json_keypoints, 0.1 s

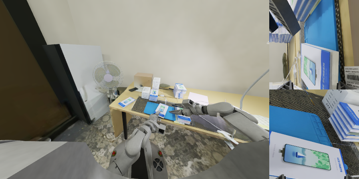R 302 -324 80, 69 45 -57, 71 -57 41, 69. L 260 -192 46, 78 -55 -29, -24 16 -96, 53. Base. Camera -242 27 565, 89 0 -46, 0 -100 0
{"right": {"points": [219.4, -377.9, 148.6, 270.1, -298.5, 61.9, 333.8, -349.1, 98.7]}, "left": {"points": [166.3, -125.5, 81.2, 251.5, -185.7, 11.7, 268.9, -197.5, 81.2]}, "base": [0.0, 0.0, 0.000]}

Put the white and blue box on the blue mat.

{"right": {"points": [219.3, -378.0, 148.5, 269.8, -298.5, 61.7, 333.8, -349.5, 98.7]}, "left": {"points": [175.2, -130.2, 81.4, 260.6, -188.5, 9.8, 278.9, -201.4, 81.8]}, "base": [-0.2, 0.0, -0.001]}
